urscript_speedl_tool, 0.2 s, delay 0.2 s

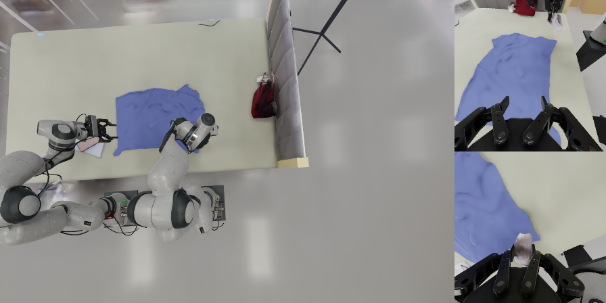R -206 1173 193, -31 94 -11, 74 17 -65, 42. L -713 1149 239, 58 80 11, 19 -1 -98, 79. Camera 1315, -1 100 10, 100 1 0

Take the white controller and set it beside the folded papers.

speedl(in_tool([-0.125, -0.208, 0.116, 0.19, -0.18, 0.80]), a=5) # right
rq_move(249) # right
speedl(in_tool([0.159, -0.014, 0.086, -0.10, -0.03, 0.12]), a=5) # left
rq_move(31) # left
